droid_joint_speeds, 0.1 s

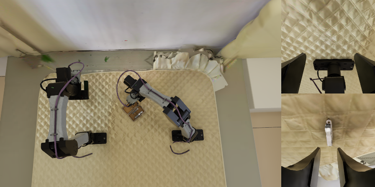R joints 48 123 91 -61 8 -82, 304 -61 37, 7 -12 -99, 77 64 -2, 30. L joints 4 83 78 -75 1 5, 242 329 185, 18 0 -98, -1 -100 0, 86. Camera 70 -11 1111, 19 -1 -98, -3 -100 0

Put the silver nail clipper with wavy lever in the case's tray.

[-0.05, 0.07, -0.11, 0.19, -0.10, -0.05, 0.40, 0.00, 0.00, 0.00, 0.00, 0.00, 0.00, 0.00]
